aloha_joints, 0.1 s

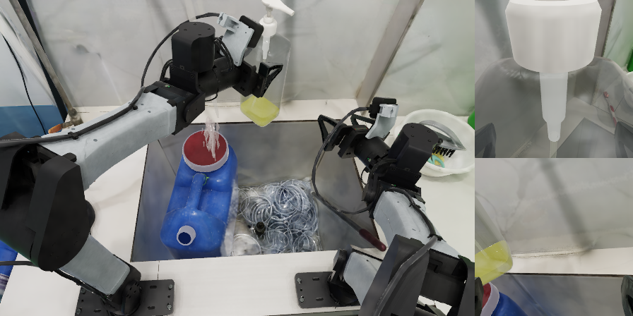R joints -25 58 18 29 -46 12, 317 -247 204, 92 36 -14, 29 -89 -34, 98. L joints -31 91 68 11 19 3, 401 -74 311, 63 -75 -19, -77 -64 1, 85. Camera -117 0 721, 55 -2 -83, -5 -100 0
[-0.541, 1.580, 1.186, 0.186, 0.326, 0.057, 0.86, -0.443, 1.016, 0.311, 0.499, -0.803, 0.202, 0.99]

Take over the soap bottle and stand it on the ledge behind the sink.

[-0.541, 1.580, 1.186, 0.186, 0.326, 0.057, 0.45, -0.297, 1.052, 0.279, 0.565, -0.907, -0.077, 1.00]
